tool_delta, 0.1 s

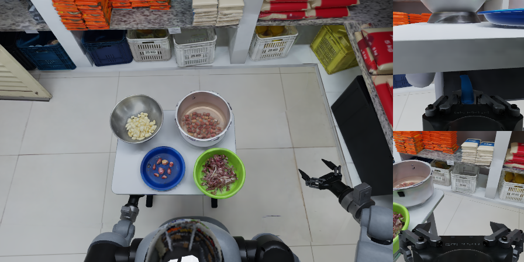R 450 934 253, -31 57 76, 93 0 38, 102. L -282 1330 297, 15 25 96, 99 -1 -15, 21. Camera 1344, 1 92 38, 100 -1 0

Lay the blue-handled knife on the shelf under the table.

L499501505501500500479
